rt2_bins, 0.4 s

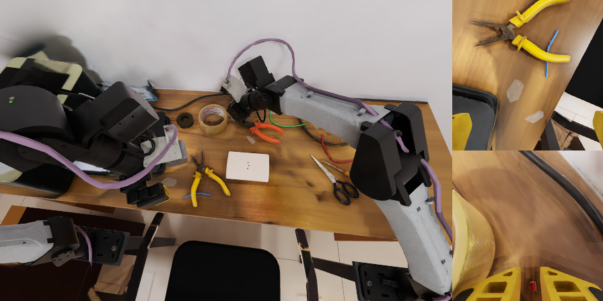R 466 45 22, 34 54 -77, 85 -53 0, 14. L 174 182 152, 10 -23 -97, -91 -42 1, 94. Camera 54 -3 552, 42 9 -90, 11 -99 -5

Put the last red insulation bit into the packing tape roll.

0 126 126 119 124 131 128 214 128 128 128 128 128 128 0
